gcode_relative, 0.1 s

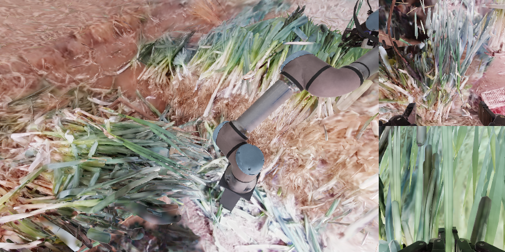R -197 -1285 760, 35 -31 -89, -93 -1 -36, 12. L 376 503 854, 52 -2 -85, 3 100 0, 88. Camera 24 8 1361, 30 -52 -80, -87 -50 0

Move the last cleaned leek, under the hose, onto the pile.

T1 G91 G1 X0.4 Y-0.1 Z0.7 A0.0 B0.0 C0.0 S33.6
T2 G91 G1 X0.0 Y0.0 Z0.0 A0.0 B0.0 C0.0 S87.6
